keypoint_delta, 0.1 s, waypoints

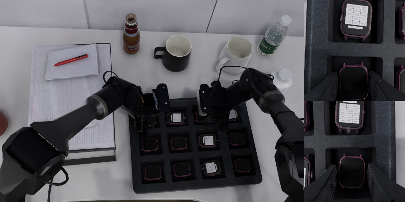R 208 890 364, -38 92 -1, -6 -1 100, 41. L 40 901 350, 33 94 6, 14 1 -99, 41. Camera 933, 5 91 41, 100 -6 0

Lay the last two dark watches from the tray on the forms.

R500508498499500505501501496 L500499500500500503502500495
